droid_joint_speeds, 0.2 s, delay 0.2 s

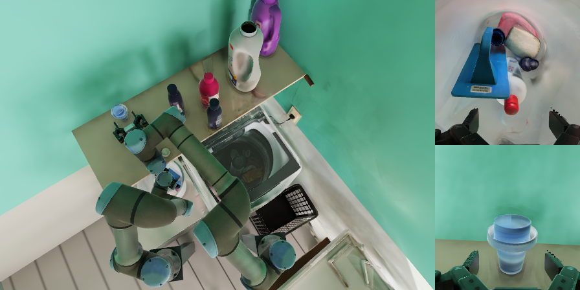R joints 127 -50 40 25 96 2, 649 343 765, 83 49 -27, 51 -86 0, 82. L joints 65 -57 138 -175 -70 -79, 463 308 276, 19 28 -94, -83 56 0, 88. Camera 146 -8 1750, 32 -4 -95, -12 -99 0

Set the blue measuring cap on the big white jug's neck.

[-0.01, 0.16, -0.25, 0.08, -0.01, 0.00, 0.23, 0.00, 0.00, 0.00, 0.00, 0.00, 0.00, 0.00]
